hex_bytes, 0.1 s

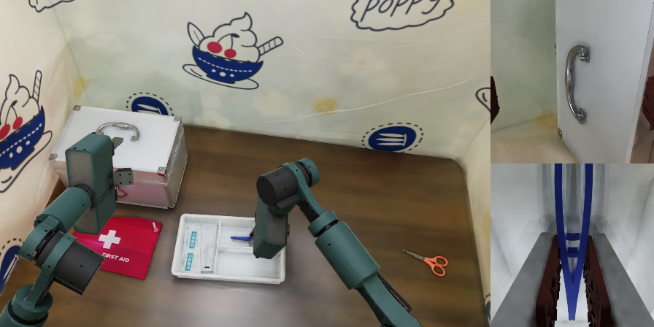R 20 902 438, -30 95 3, -9 0 -100, 8. L -242 683 497, 13 50 86, -6 87 -49, 60. Camera 924, 0 82 58, 100 0 0

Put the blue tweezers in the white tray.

7FD7FD7FB801803811FFF8008008008008008004E4
